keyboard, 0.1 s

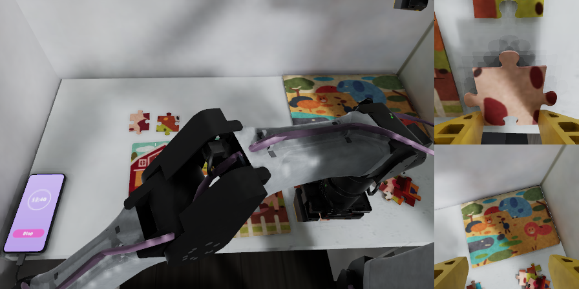R 311 238 405, 15 77 62, 98 -4 -20, 63. L 201 538 210, -2 100 -1, 100 2 7, 43. Camera 571, 2 83 56, 100 -2 0

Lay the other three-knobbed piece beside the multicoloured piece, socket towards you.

R> x1 L> f3 x5
